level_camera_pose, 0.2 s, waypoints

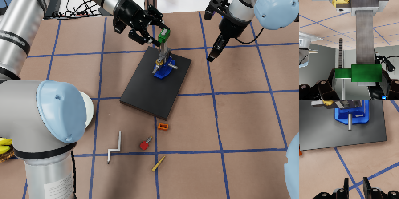R 189 627 448, -27 95 -15, 46 26 85, 26. L 15 564 489, 80 39 -45, 49 0 87, 66. Camera 808, -5 91 41, 100 5 0
R547657362473595485546526585026 L504641372580539455549500587066

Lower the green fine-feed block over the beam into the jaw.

R547657362473595486546526585025 L504647372580538454550500587026
